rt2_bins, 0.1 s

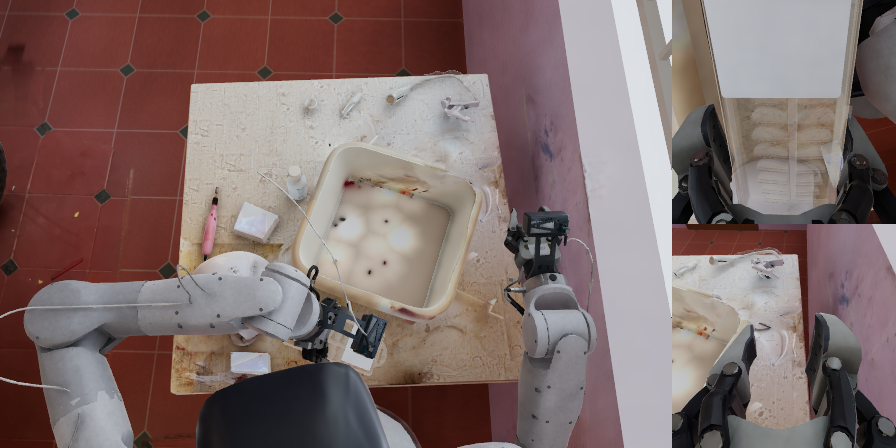R 467 -407 220, 97 -1 -23, -1 -100 0, 41. L 253 -38 162, -8 -35 -93, -92 38 -6, 89. Camera 76 -43 1206, 36 0 -93, -3 -100 -1

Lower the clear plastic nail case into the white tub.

0 128 128 128 128 128 128 174 140 121 128 128 128 128 105
